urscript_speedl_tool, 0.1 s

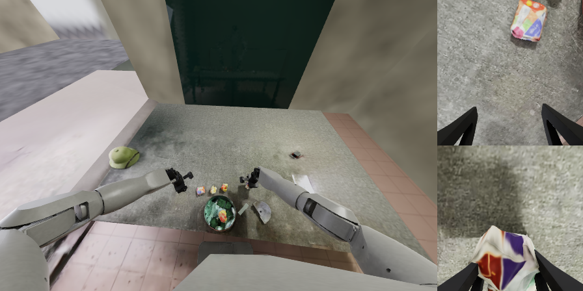R 250 981 386, -14 99 -1, -1 1 100, 47. L -260 866 328, 12 99 6, 51 -1 -86, 66. Base. Camera 1028, 0 77 63, 100 0 0

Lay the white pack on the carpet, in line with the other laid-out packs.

speedl(in_tool([0.003, 0.000, 0.025, 0.00, 0.00, 0.00]), a=5) # right
rq_move(236) # right
speedl(in_tool([0.000, 0.000, 0.000, 0.00, 0.00, 0.00]), a=5) # left
rq_move(65) # left
set_base([0.000, 0.000, 0.00])
